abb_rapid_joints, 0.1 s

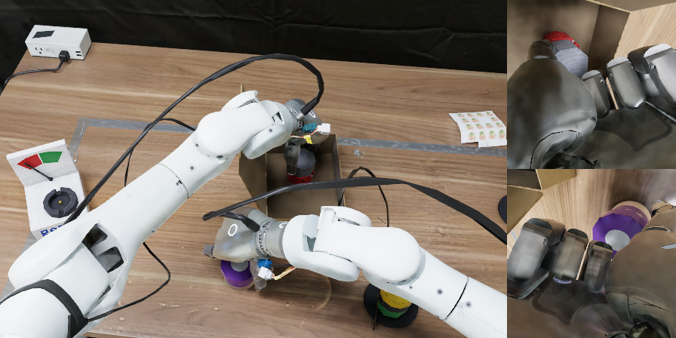R joints -22 -30 -63 -106 -63 15 41, 429 107 28, 22 -14 -97, -53 -85 0, 82, tips -53 -121 233, -51 -218 233, -13 -144 130, 6 -146 130, 25 -150 123. L joints 10 19 52 -70 65 -13 -38, 661 22 44, 13 22 -97, 88 -48 1, 48, tips -40 135 237, -40 193 237, -12 143 138, 9 144 134, 28 149 125. Camera 25 52 849, 60 6 -80, 9 -100 0
T_ROB_R: MoveAbsJ [-22.4,-30.1,-63.2,-106.1,-63.3,14.9,41.2], vmax, fine, tool0;
T_ROB_R: g_MoveTo 82.3;
T_ROB_R: Set_thumb [-53.5,-120.8,233.2];
T_ROB_R: Set_index [-50.8,-217.7,233.2];
T_ROB_R: Set_middle [-13.3,-144.1,130.4];
T_ROB_R: Set_ring [6.0,-145.6,130.0];
T_ROB_R: Set_little [24.7,-150.3,122.7];
T_ROB_L: MoveAbsJ [9.9,18.6,51.9,-70.0,64.6,-12.7,-37.9], vmax, fine, tool0;
T_ROB_L: g_MoveTo 48.1;
T_ROB_L: Set_thumb [-40.1,135.2,237.2];
T_ROB_L: Set_index [-40.4,193.1,237.0];
T_ROB_L: Set_middle [-12.2,143.3,138.2];
T_ROB_L: Set_ring [8.7,144.2,133.9];
T_ROB_L: Set_little [28.5,149.2,125.1];

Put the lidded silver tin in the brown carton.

T_ROB_R: MoveAbsJ [-22.6,-30.2,-63.2,-106.0,-63.2,15.0,41.0], vmax, fine, tool0;
T_ROB_R: g_MoveTo 84.6;
T_ROB_R: Set_thumb [-53.3,-121.2,233.3];
T_ROB_R: Set_index [-50.5,-216.9,233.4];
T_ROB_L: g_MoveTo 0.0;
T_ROB_L: Set_index [-40.3,192.9,237.0];
T_ROB_L: Set_ring [8.7,144.1,134.0];
T_ROB_L: Set_little [28.5,149.2,125.0];
